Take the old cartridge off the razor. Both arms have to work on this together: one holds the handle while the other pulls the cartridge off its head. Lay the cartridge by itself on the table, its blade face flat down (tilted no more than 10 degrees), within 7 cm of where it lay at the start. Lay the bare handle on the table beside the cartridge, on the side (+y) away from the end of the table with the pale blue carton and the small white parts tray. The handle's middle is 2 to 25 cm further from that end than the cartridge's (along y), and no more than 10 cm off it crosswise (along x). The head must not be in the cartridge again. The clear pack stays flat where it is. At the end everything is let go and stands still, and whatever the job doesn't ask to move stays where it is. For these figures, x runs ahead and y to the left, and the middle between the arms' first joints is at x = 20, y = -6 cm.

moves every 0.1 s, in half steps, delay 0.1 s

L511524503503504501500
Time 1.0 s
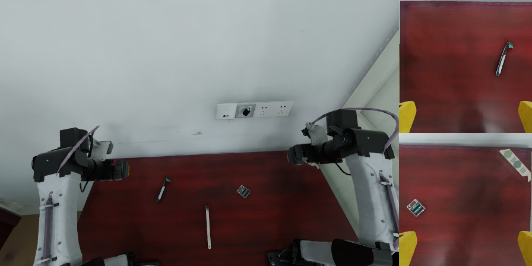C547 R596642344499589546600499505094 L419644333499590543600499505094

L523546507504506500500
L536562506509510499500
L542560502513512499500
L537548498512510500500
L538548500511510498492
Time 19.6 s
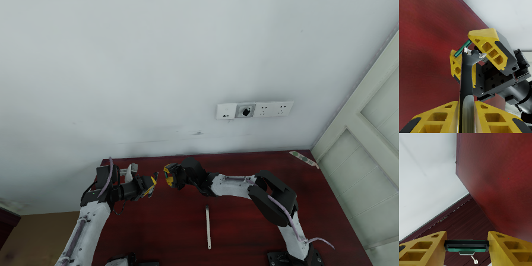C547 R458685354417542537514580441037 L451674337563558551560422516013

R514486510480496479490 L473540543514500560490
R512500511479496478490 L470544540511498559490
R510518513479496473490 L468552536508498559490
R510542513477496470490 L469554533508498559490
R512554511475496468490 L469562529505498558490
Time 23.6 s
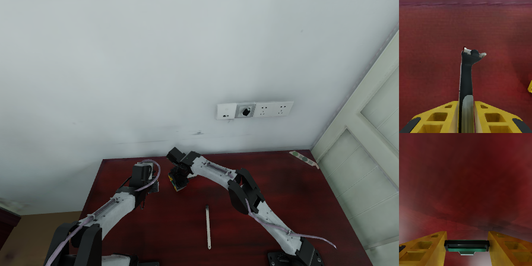C547 R464713355457590501551525418037 L439699354497577564600500505013

R507536493
R500500500500500500490
R500500500
hold
hold
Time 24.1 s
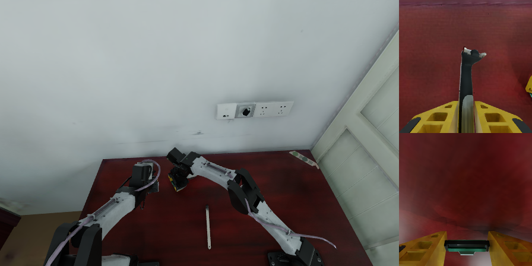C547 R464714355456590501551525418037 L439699354497577564600500505013

hold
hold
R500500500501500502517
R500500500501500502517
R502502499500500500511
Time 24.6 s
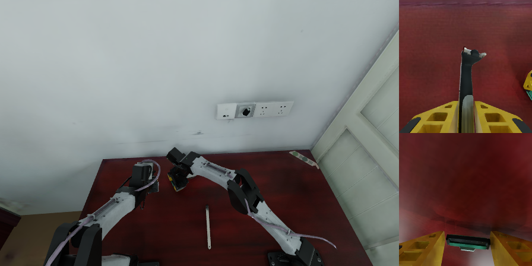C547 R463714356455589502550527418046 L439699354497577564600500505013

R507506493
R507506493
R507506493
R508506495
R507506496
R507484496 L509518504
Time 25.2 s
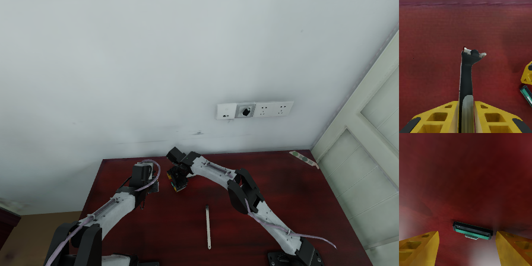C547 R463713356455589502550527418052 L439699354497577564600500505013

R507460496 L519538507
R518436496500500500513 L521558503
R523410502507500507513 L517566501497496502490
R518402503511500510506 L509552499497494502490
R528386506513500513515 L502542499497494502490
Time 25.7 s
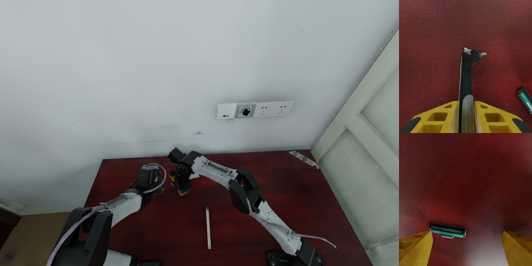C547 R468713352461592496552518417064 L444708355498576565600499503013

R540380508513502513515 L496536500
R532398510511502514508 L496528500
R526408515511502514516 L495530496
R522420510510500513515 L494526499
R512434509509500511508 L494518499
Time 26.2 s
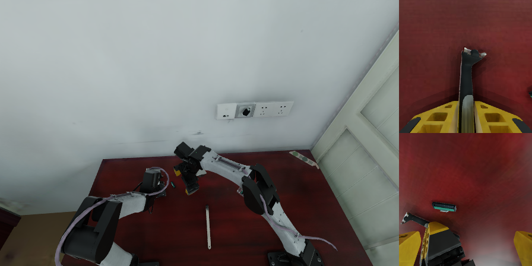C547 R477701350461592498552520417090 L445714356498576565600499504013

R502440511510500513500 L494516494
R494444513510500513500 L494516490494498501526
R492450514508500514500 L494516490494498501526
R491448515510500513500 L494516490494498501518
R491448515510500513500 L493516488494498501500
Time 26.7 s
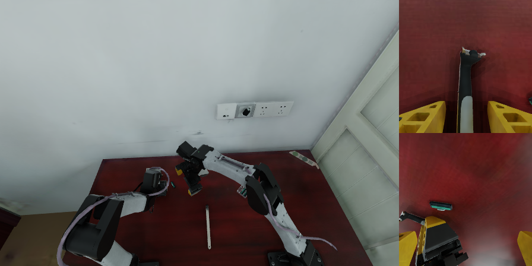C547 R479699349461592498552520417094 L445714357498575566600499504037

R490452514507500512500 L493516488494498501500
R492464510506500510500 L494516490494498501500
R493480507504500507500 L494516490494498501500
R493490504 L494516490494498501500
L493488485494498501500
